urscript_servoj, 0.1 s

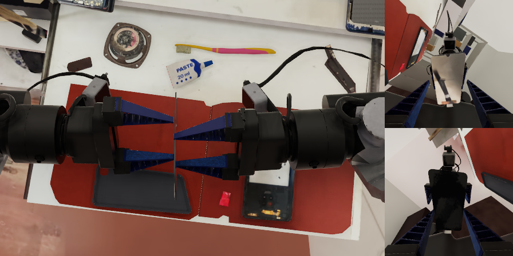R joints -21 -39 30 -87 -136 67 -75, 286 2 156, 0 100 0, -49 0 -87, 66. L joints -18 34 -20 -81 129 75 72, 304 22 146, 0 -100 0, 50 0 87, 87. Camera 186 -13 962, 16 0 -99, -1 -100 0
servoj([-0.3623, -0.6772, 0.5173, -1.5158, -2.3742, 1.1663, -1.3040]) # right
rq_move(92) # right
servoj([-0.3219, 0.6016, -0.3460, -1.4122, 2.2535, 1.3068, 1.2561]) # left
rq_move(39) # left

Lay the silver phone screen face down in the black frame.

servoj([-0.3605, -0.6806, 0.5152, -1.5172, -2.3743, 1.1666, -1.3025]) # right
rq_move(106) # right
servoj([-0.3212, 0.6016, -0.3455, -1.4122, 2.2550, 1.3062, 1.2549]) # left
rq_move(37) # left
